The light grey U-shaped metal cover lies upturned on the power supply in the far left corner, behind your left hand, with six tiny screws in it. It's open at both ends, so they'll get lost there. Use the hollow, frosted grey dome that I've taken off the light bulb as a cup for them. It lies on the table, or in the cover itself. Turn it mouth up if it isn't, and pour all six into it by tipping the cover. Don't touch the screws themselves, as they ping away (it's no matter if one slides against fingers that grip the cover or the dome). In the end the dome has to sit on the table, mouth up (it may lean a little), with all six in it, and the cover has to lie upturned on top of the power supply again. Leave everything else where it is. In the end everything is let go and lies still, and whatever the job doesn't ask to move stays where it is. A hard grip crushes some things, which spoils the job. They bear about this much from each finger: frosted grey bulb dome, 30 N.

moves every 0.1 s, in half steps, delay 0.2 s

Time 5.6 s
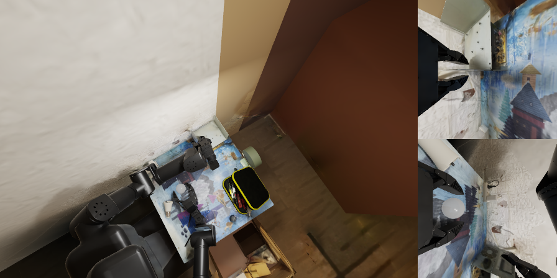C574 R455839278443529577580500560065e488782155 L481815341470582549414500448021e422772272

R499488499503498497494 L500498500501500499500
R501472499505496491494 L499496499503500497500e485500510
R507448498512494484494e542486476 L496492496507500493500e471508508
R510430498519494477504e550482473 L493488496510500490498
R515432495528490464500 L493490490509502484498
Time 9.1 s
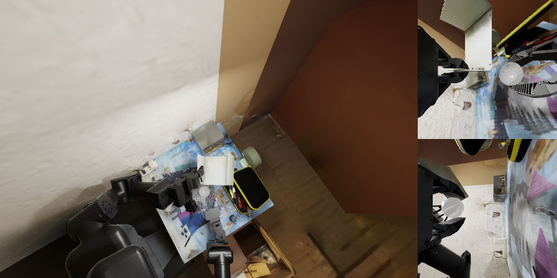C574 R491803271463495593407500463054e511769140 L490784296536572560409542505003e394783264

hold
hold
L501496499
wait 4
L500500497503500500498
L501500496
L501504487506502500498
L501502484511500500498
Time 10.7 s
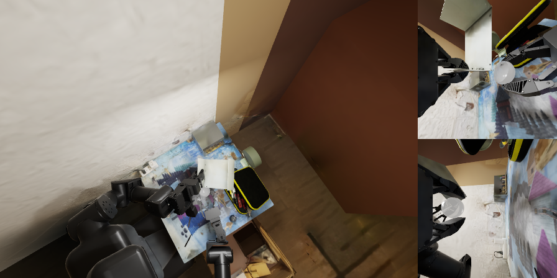C574 R491802271463495593407500463054e511769140 L491784291537564567410542510003e392784260

L497502489510500501498
L500498492511500500498
L500496494511500500498
L500498494511500500498
L500496494511500500498e495506479
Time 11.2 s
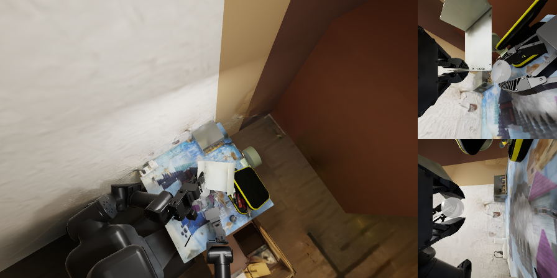C574 R491802271463495593407500463054e511769140 L491783289537557573410541514003e391786256

L498498493510500501498e495506476
L497498494510500501498
L500494494511500500498
L500496494511500500498
L500496494511500500498
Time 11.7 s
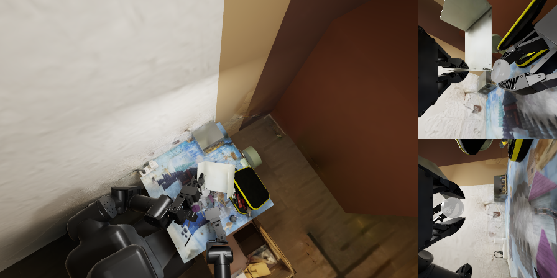C574 R491802271463495593407500463054e511769140 L491781288537549579410540518003e390786253

L498498496510500501498e494504483
L498498496508500500498e494504480
L498500496506500500498
hold
L499500499503500500498
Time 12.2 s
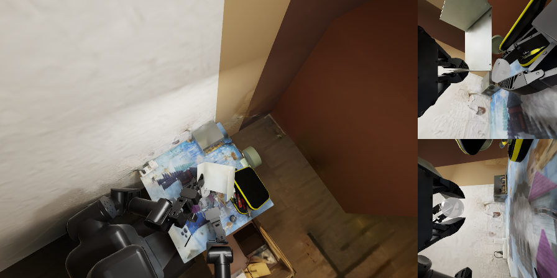C574 R491802271463495593407500463054e511769140 L491780287538542583410538522003e389787250

hold
hold
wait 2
R498502485 L496502513496496502498
R497502468499502499500 L494502524492492503498
R496508428496504499500 L485500554482484502498
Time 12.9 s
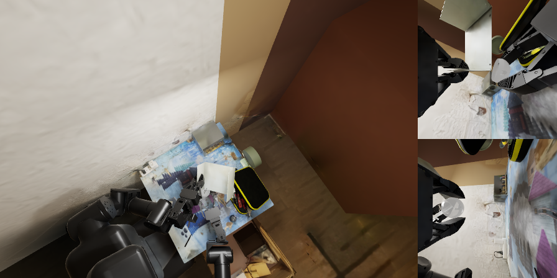C574 R491802271463494593407500463054e511769139 L490780286538541583410538522003e389787251

R491510401494504500500 L479502576473478502498
R486512386494502500500 L474508593473472505498
R483508383494502500500 L476518593473472505498
R486510380494504500500 L481536591475470507498
R486510380 L483550591478470509498
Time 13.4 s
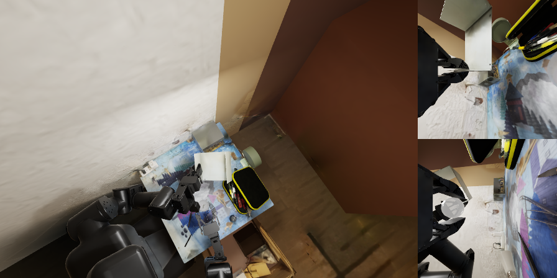C574 R490803251466497594406501466054e512763122 L486784301522559577407536499003e396787252

R486516383494504500500 L485562587478470509498
R488520387494504500500 L485566587478470509498
R487538400 L486566583479470511498e543478548
R491558415496502502500 L489564580479470513498e543472557
R492584432 L494552574484476515498
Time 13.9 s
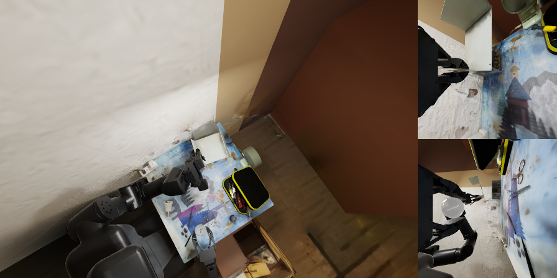C574 R488805222469500595405501469054e510754104 L482799323498576565408525468003e407784257

R491594445 L499544562485480516498
R492596462e456560524 L503534547488486516498
R496594472e452562531 L506526538491490516498e544462541
R504582487 L505518524493494513498e527470536
R504574493 L503510514496498510498
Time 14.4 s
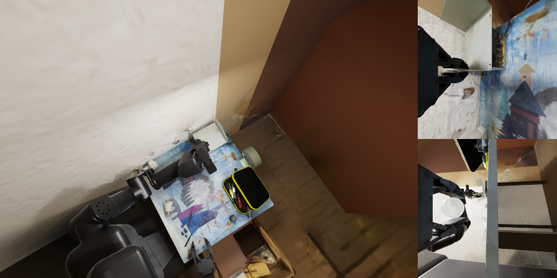C574 R486825209469501595405500469054e502763106 L481812338476582552414507450003e419777267

R504552496 L504506507
R501534496 L502502504
R501518496
R498510496 Le499492513
R498504496 Le499492513
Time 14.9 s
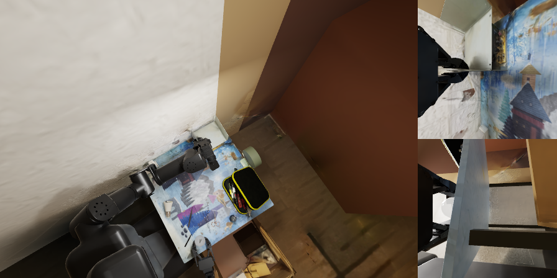C574 R486838208469501595405500469054e495773115 L481815341471582550414501448003e422773272

R500502497
hold
hold
hold
R499500499500500500525 L501500501499500501538
R500500497500500500525 L501500501499500501538
